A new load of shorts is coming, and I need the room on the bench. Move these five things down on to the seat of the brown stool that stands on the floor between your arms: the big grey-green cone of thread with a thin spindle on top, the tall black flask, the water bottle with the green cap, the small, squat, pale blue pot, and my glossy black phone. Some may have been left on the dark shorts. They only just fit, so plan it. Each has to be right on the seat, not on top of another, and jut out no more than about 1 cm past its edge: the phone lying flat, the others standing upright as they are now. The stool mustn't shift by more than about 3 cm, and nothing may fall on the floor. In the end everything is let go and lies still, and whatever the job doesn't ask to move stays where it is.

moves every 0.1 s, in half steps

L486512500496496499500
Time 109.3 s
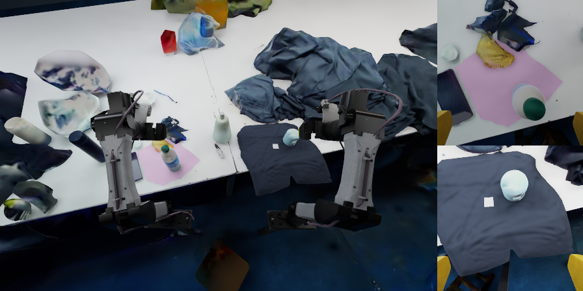C560 R590650351498589546600503499094 L430649350502587550600498500094

L472524500494494501500
L453544501488490500500
L441554504486488502500
L453540505490492503500
L451542503490492503500
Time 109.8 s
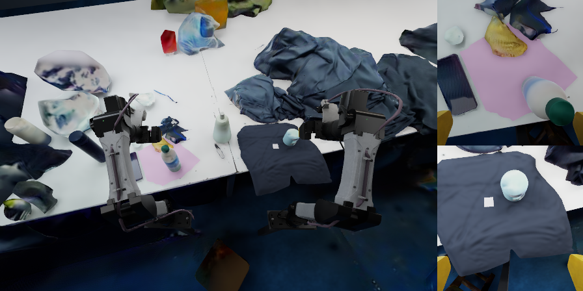C560 R590650351498589546600503499094 L422658350499591541600497508094

L445544504490490503500
L441550502488488502500
L443558502486488500500
L442562498486488500500
L446558498488488500500
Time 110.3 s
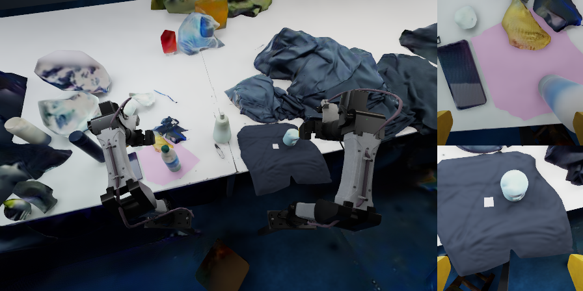C560 R590650351498589546600503499094 L411670350496595531598498518094

L446562494486488500500
L446564494486488500500
L449562493486490500500
L450566493486488500500
L451568491486488498500
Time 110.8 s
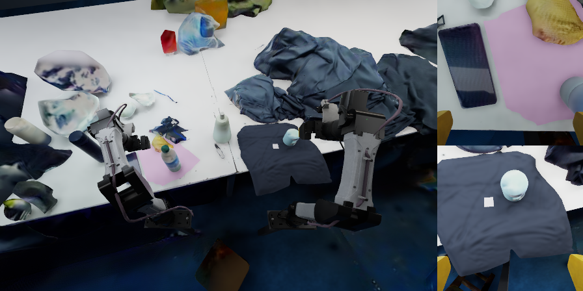C560 R590650351498589546600503499094 L402683349496598521596499527094

L453564489486488498500
L453568487486488498500
L451568489486488498500
L455566488486488498500
L455568488486488496500
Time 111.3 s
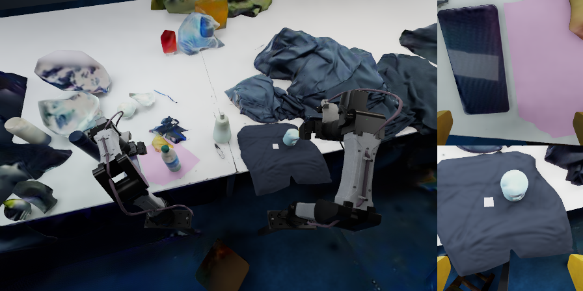C560 R590650351498589546600503499094 L393697347497599511594499535094

L459562488486488496500
L461556488488488496500
L467548489490490499500
L471538492494492499500
L475532492494492499500
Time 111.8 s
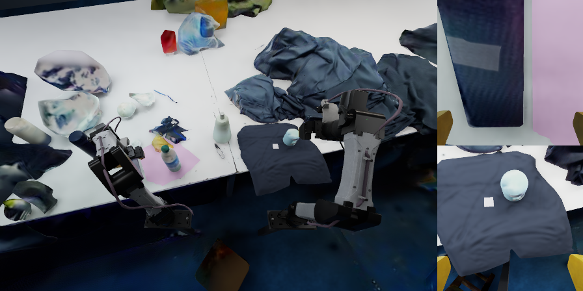C560 R590650351498589546600503499094 L388707345499600504592499540094

L479526493494492499500
L481522493496494499500
L480520497498494500500
L482518497498494500500
L482520497498494500500
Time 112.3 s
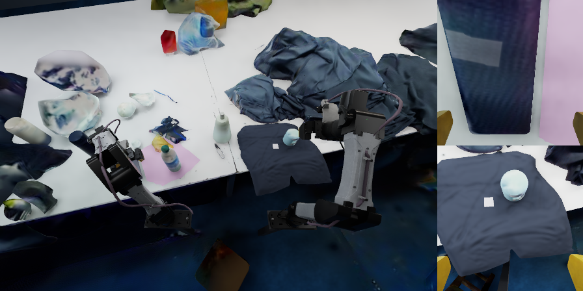C560 R590650351498589546600503499094 L386711344501600500590499543094

L482518497498494500500
L484512498500494502500
L486506500
L488504500
L490504499
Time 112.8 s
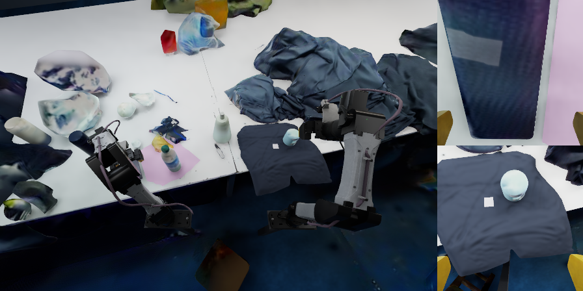C560 R590650351498589546600503499094 L385713344501600499590499544094

L490504499
L490504499
L492504499
L496502499
hold
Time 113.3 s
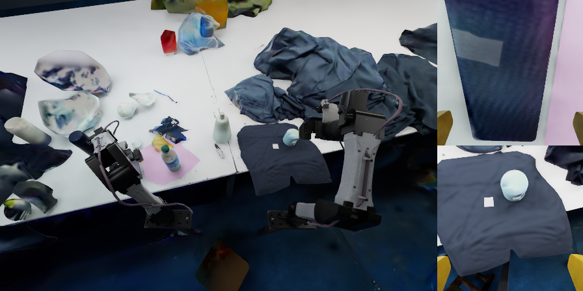C560 R590650351498589546600503499094 L384713344501600499589500545094

hold
hold
L490516497500502500500
L483528494
L485534490498504498500
L495534489496506497500
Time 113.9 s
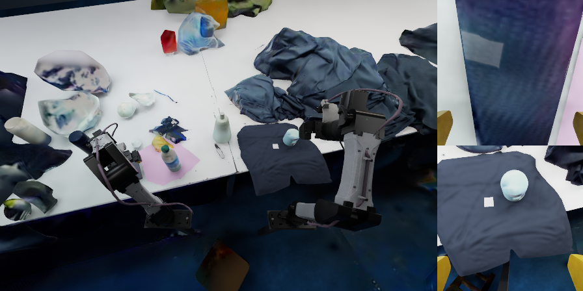C560 R590650351498589546600503499094 L381717343500600500589500546094

L503528496498508498500
L504524499498506498500
L504522499498506498500
L504518499
L506516503
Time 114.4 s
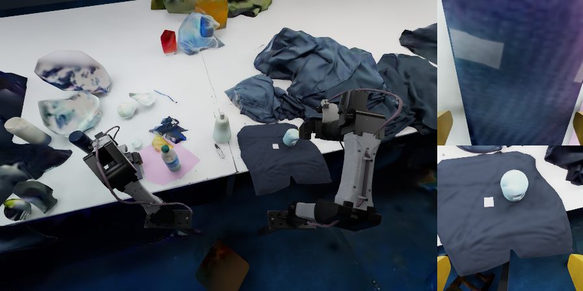C560 R590650351498589546600503499094 L380721343500600500589500545094

L505514507
L505514509
L505510507
L505504507
L505500507
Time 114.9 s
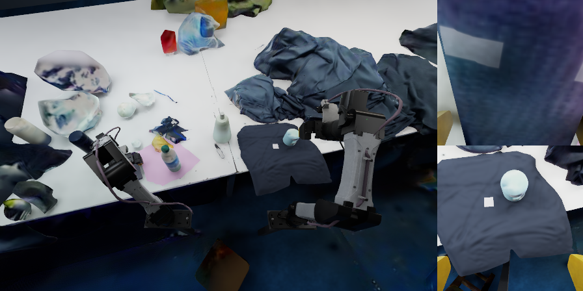C560 R590650351498589546600503499094 L380724344501600499589500545094

L505500507
L505500507
L503500505
L503500505
L503500505
L501500504
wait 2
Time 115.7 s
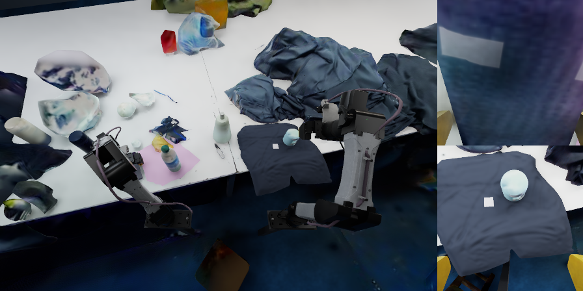C560 R590650351498589546600503499094 L381724344501600499590500544094

hold
hold
L500496502500500500460
L500496502500500500460
L498496500500500500460
L498496500500500500460
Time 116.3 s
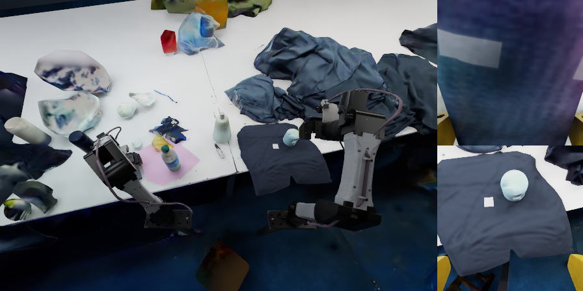C560 R590650351498589546600503499094 L381724344501600499590500544082

L498494500500500500460
L498492502
L500458500
L500424498
L500388500505500505490
L493360507512500512490
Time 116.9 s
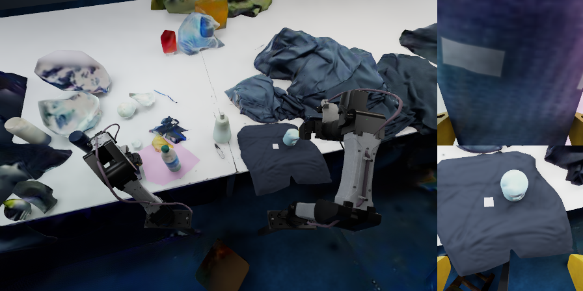C560 R590650351498589546600503499094 L383717341507600493590497544082

L488388512516500514490
L484432516516500514490
L491476509509500509490
L495492503505498505490
L498498502505498505490
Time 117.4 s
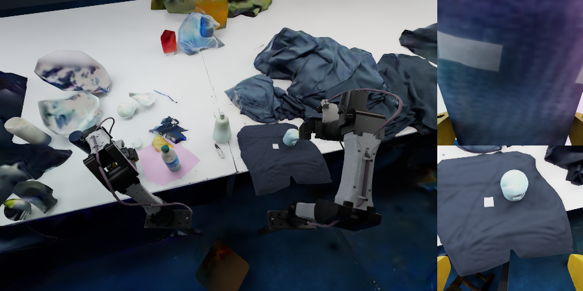C560 R590650351498589546600503499094 L382708343502600498590499544082

L500502500
L505502495
L507498491
L505496495
L503494494
L503494494
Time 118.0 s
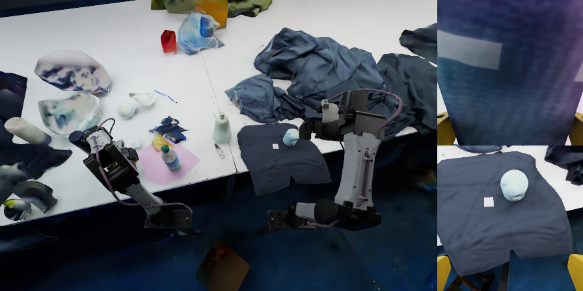C560 R590650351498589546600503499094 L382710343501600498590499544082

L503494494
L503492496
L500490498
L500488500
L500488500
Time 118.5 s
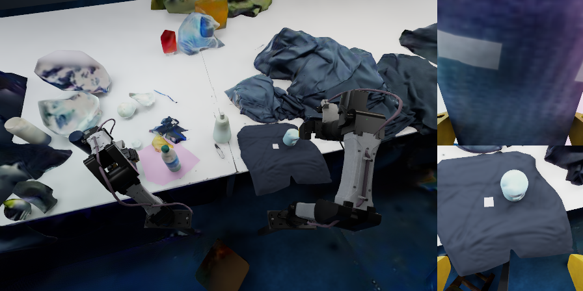C560 R590650351498589546600503499094 L382709343501600499590499544082

L500492500
hold
hold
hold
L510498516498502500490
L520494529500504500490
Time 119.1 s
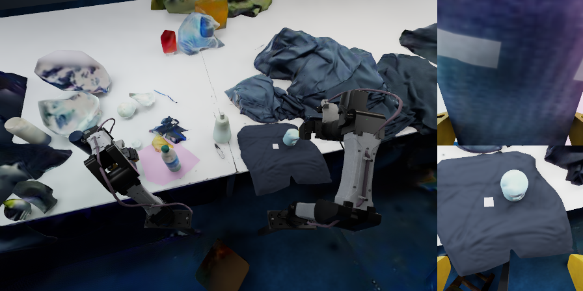C560 R590650351498589546600503499094 L383709343500600499590500544082

L535488553500506500490
L541482570500506500490
L528484562
L525490566502502500490
L531498565498504498490
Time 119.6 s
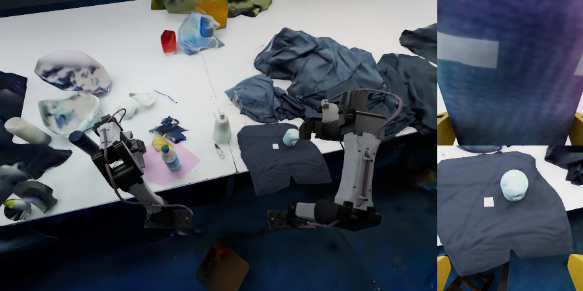C560 R590650351498589546600503499094 L390705353499600501592501539082

L535498570
L542496577498506498490
L546494577498504498490
L544496573498504498490
L548498571498504498490
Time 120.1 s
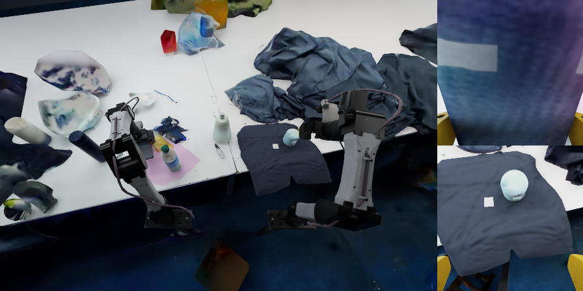C560 R590650351498589546600503499094 L400702366499600500594501533082

L551500570498504498490
L551502568498504498490
L558504565498504498490
L562504561498506498490
L561504557
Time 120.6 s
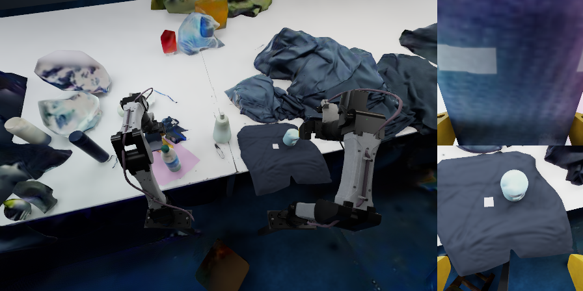C560 R590650351498589546600503499094 L413700379499600500596501528082

L567506552498506500490
L572506547498506500490
L571508540498506500490
L576508537498506498490
L576508531496506497490
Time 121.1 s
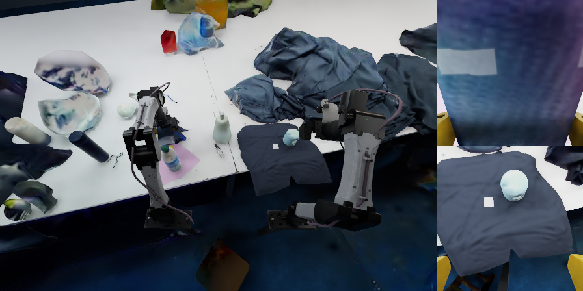C560 R590650351498589546600503499094 L429698385499600501598501521082

L575510527496506497490
L580512519498508500490
L583512514498508500490
L579510509496508499490
L579510501496510499490
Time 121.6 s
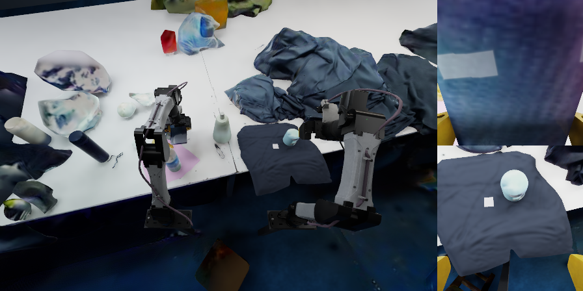C560 R590650351498589546600503499094 L446698387499600501599501513082

L579510495496510499490
L576512489496510499490
L574512474496510499490
L569512457496512499490
L562506450498512500490
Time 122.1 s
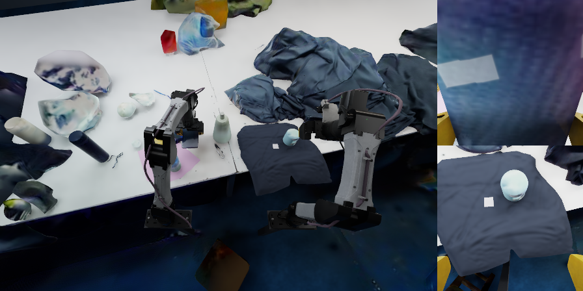C560 R590650351498589546600503499094 L461701381498600497600502504082

L555490443502514498490
L549484438505514497490
L541488435502514498490
L538496431500516498490
L537502426500518498490
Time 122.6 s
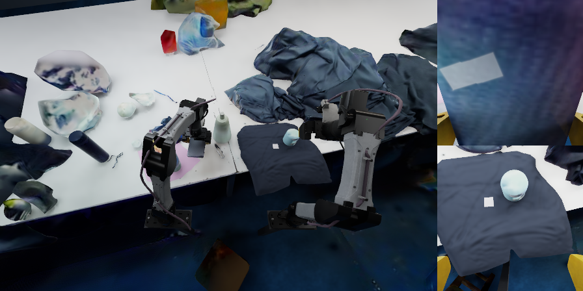C560 R590650351498589546600503499094 L471700367498600499600502493082

L532504428500518498490
L532502428500520498490
L533506426500522498490
L532508428500522500490
L532512428500522500490
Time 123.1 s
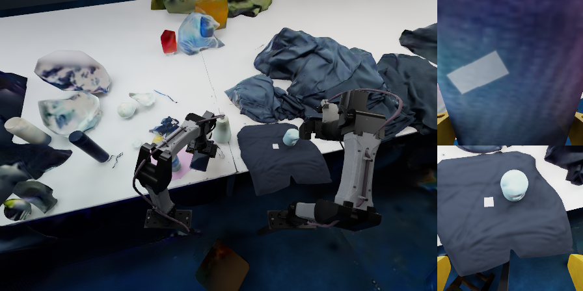C560 R590650351498589546600503499094 L476701353498600499598502480082

L532514428500522500490
L530514430498522500490
L530514428498522500490
L530518428500522498490
L528518429498522498490
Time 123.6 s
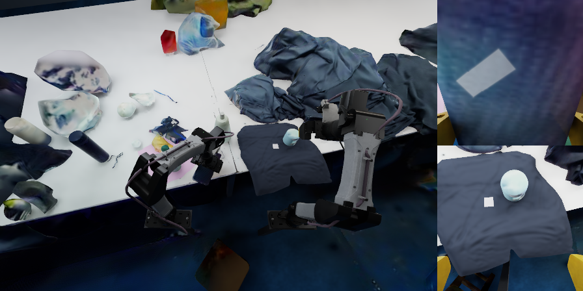C560 R590650351498589546600503499094 L483705336498600500592502462082

L528520427498522500490
L530524428498522500490
L528526429498520500490
L526528429498520502490
L524530429498520502490
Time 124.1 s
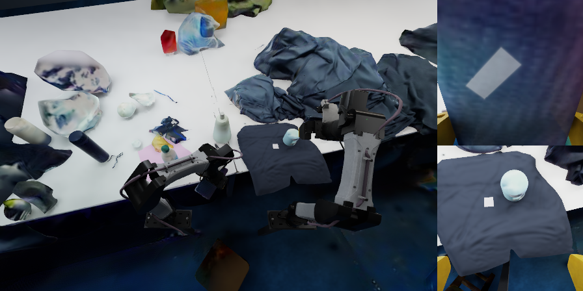C560 R590650351498589546600503499094 L489710321499600501584502446082

L524530431498520502490
L522536432498520502490
L522540430498520500490
L517542434498520502490
L513546433497520504490
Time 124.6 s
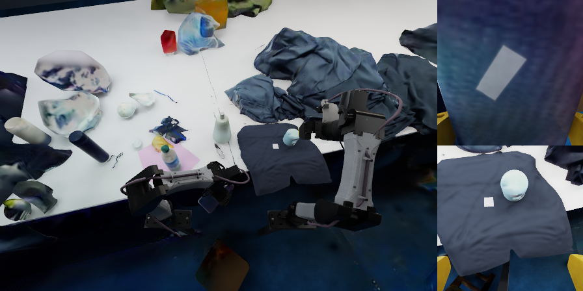C560 R590650351498589546600503499094 L494717306500600502574501433082

L513550435498520502490
L509552437497518504490
L501560436497518508490
L499568435497520510490
L495570439496520512490
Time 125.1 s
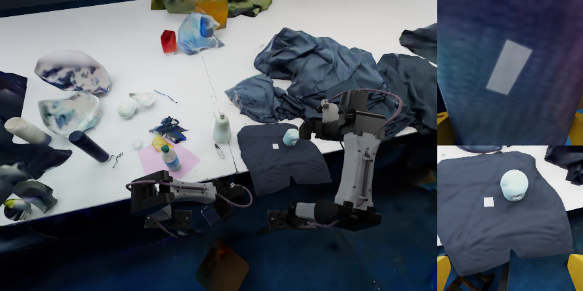C560 R590650351498589546600503499094 L498726294503600502562500421082

L492572440496520512490
L492572440497520510490
L490570442497518510490
R501508506 L484572441498518512490
R500516512496498499500 L486576441498520512490
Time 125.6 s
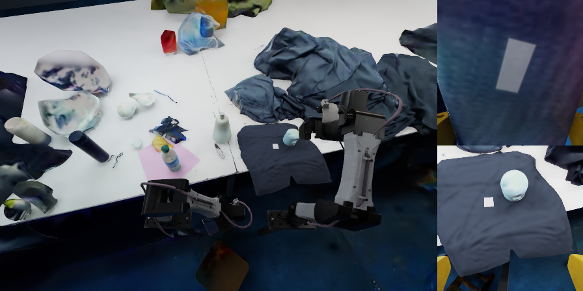C560 R590650351498589546600503499094 L500738282504600502549500413082

R502522516 L484574445498520512490
R503534525492498499500 L481576447498520512490
R502542531490496499500 L480576445500520512490
R500544530490496499500 L479574447500518512490
R499550534488494498500 L477576448500518512490
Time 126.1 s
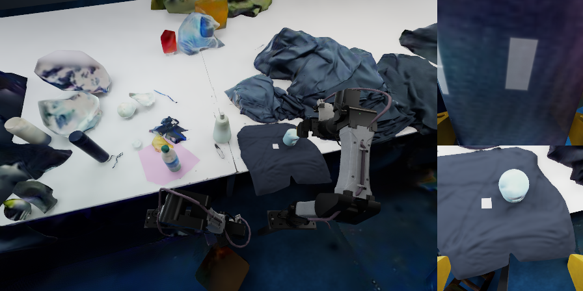C560 R591656356497591542600503500094 L500750271504600501536500407082

R501554536488494496500 L481578449501518510490
R501554538488494496500 L483574451501520510490
R501558536486492496500 L487574450501520510490
R501556538486492496500 L500574445501520506490
R501554536488492496500 L506570444500520502490
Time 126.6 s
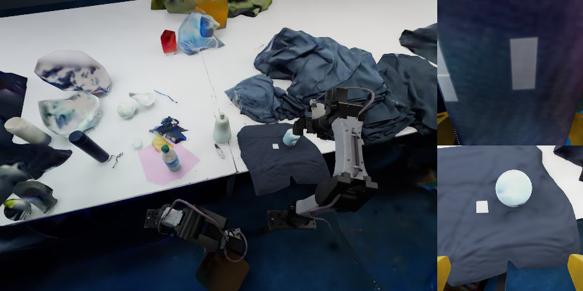C560 R592667365496594534600503501094 L498765259501600501520501402082

R501556536488492496500 L500572445499520504490
R501556536488490496500 L495574447501520506490
R499556536488490496500 L495574449501520506490
R499558538486490496500 L494570441501524504490
R498556540488490496500 L495566437501526504490
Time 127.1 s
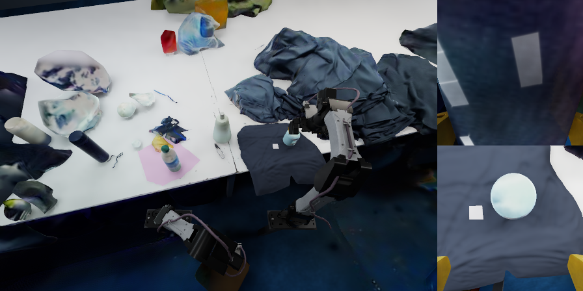C560 R592679372495597526600504504094 L499777248501600501505501400082

R500550540491490495500 L495562437501526504490
R502542545493490495500 L494564441501526504490
R502532545495490493500 L493566451501522504490
R501526547499490494500 L490564458501522504490
R500518540501492494500 L488558468501518506490
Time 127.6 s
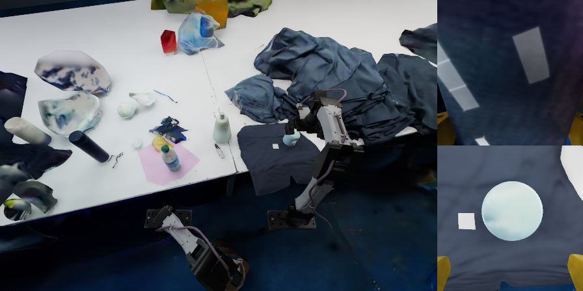C560 R593690378495598517600504506094 L499786236502600501490501400082

R501512536501492496500 L490554482501514504490
R499508532501492496500 L491550491501510504490
R500506530503492496500 L488548500503508505490
R498504526503492496500 L488546502503506507490
R499502524503494496500 L488542502501506504490
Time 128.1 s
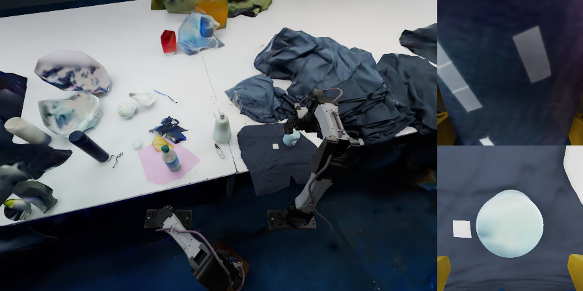C560 R593694381495599514600504508094 L499792234502600501487501401082

R498500526503494496500 L490540501501506504490
R496502526503494496500 L488540502501506504490
R497502524503494496500 L488542502501506504490
R497500520503494496500 L485536504503506507490
R497496518503494496500 L485528504503506507490
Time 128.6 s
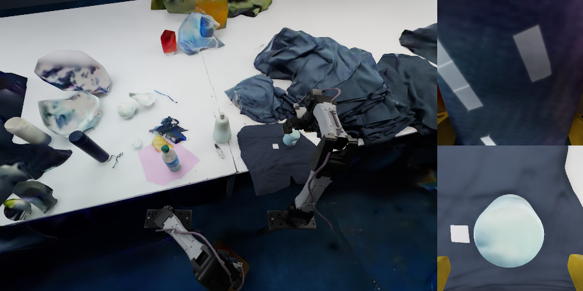C560 R593695383495599513600504508094 L500795233502600501486501401082

R498492516505494497500 L488524502501504504490
R498492516505494497500 L487524504501504504490
R496492514505494497500 L485524506503504507490
R496494514505494497500 L485524506503504507490
R498494512503494496500 L485518506503504505490
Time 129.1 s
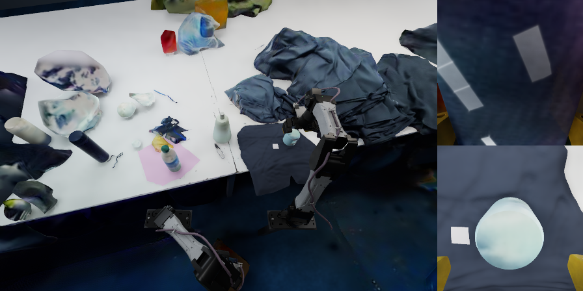C560 R593695384496599514599503510094 L499797233501600501486501401082

R501496510 L489510505
R501498506 L496504501
hold
hold
hold
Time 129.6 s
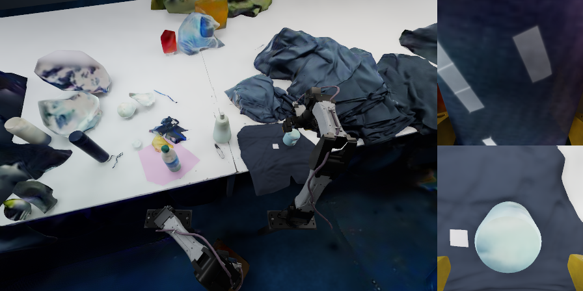C560 R593694385497599515599502511094 L498798233501600502484502401082

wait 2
R498516500496502499500 L498508498
R498532500490502499500 L497516493
R498548498484502500500 L497518493
R500550498484502500500 L495516495
R503542496486502498500 L499512496
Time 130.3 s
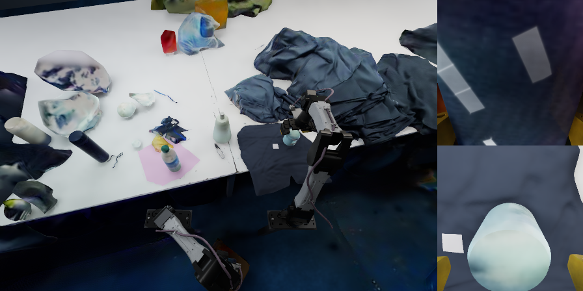C560 R592702385497600507599502512094 L498801233500600502483502401082

R502528498490502499500 L500508498
R502522498492504499500 L500508498
R500520498492504499500 L500508498
R501520496492504499500 L500508498
R500518498492504499500 L500508498
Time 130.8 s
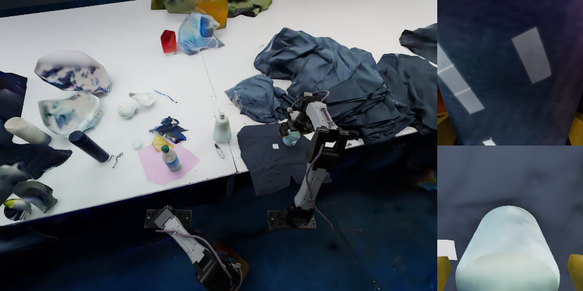C560 R592707385498600502599502512094 L497803233499600503483503401082

R501514496494504499500 L503504496
R500512498494504499500 L503506494
R501514496494504499500 L505508495
R501512496 L503508496
R501508496 L501504496
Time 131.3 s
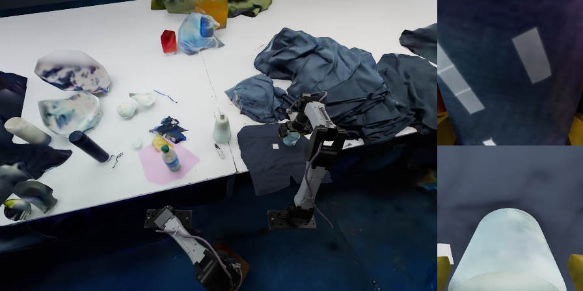C560 R592710385498600499599502512094 L497804233499600503483502401082

R501502496
hold
hold
hold
hold
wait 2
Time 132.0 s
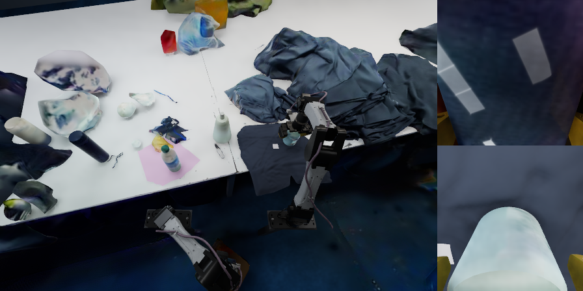C560 R593710385498600498599502511094 L497804232499600502484502401082

hold
hold
R500502500500500500460 L502502502500500500514
R500500500500500500460 L502504502500500500513
R500500500500500500460 L502506502500500500511
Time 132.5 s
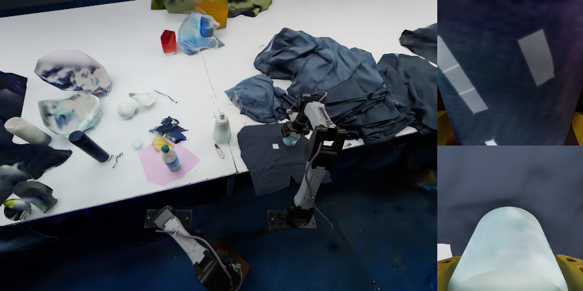C560 R593710385498600498599502510070 L498804232500600501484501401093

R500500500500500500460 L497504504
R500498500500500500460 L497504506
R500496500500500500460 L497504506
R501462496 L504484499
R499428494 L511466493
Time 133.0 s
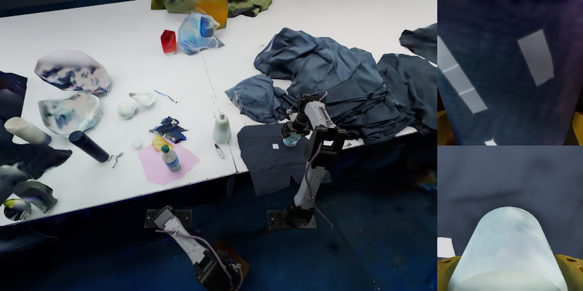C560 R592708383498600495599502510070 L498804232500600501484501401093

R499394496 L513424492
R500374500510500497490 L518382486
R499414504512500498490 L527376482495500493500
R501458510512500498490 L527400482493502491500
R500488502508500499490 L508432497
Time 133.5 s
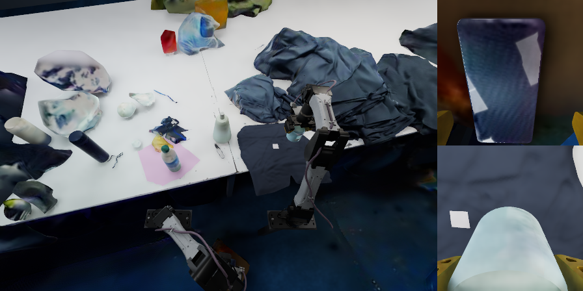C560 R592694383498600495599502510070 L501789229501600500485500401093

R500492500508500499490 L490452513
R498494498506498499490 L490456511
R499492492 L499454504
R499490494 L504452499
R499492494 L504454501
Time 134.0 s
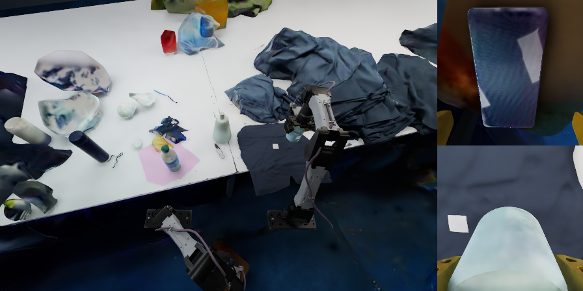C560 R592696383498600495599502510070 L499785230500600501485501401093

R499492494 L502456502
R499490494 L499460504
R499486494 L502466502
R499484494 L502470502
R499482494 L500474502
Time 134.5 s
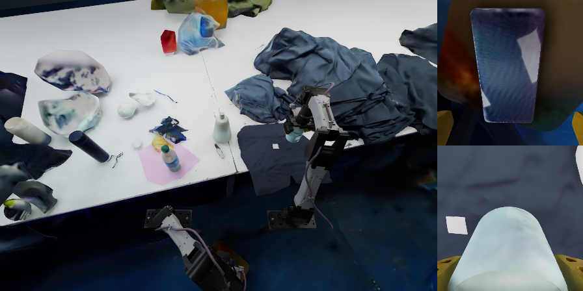C560 R592697383498600495599502510070 L499783230500600501485501401093

R499482494 L502474502
R499482494 L502474502
R499480496 L504478501
R500480498 L504488501
R500488500 L499496504
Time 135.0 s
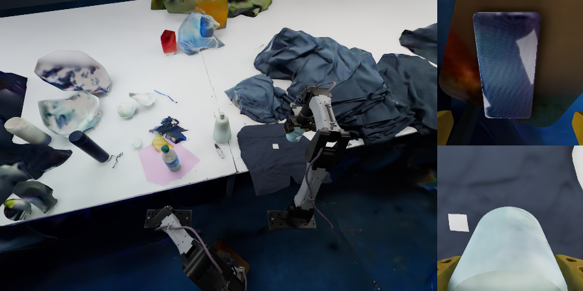C560 R592695382499600497599502510070 L500779230501600500484500401093

L497500506
L497500504
R500504500
hold
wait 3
R490502484500496500490 L498484512500496500500
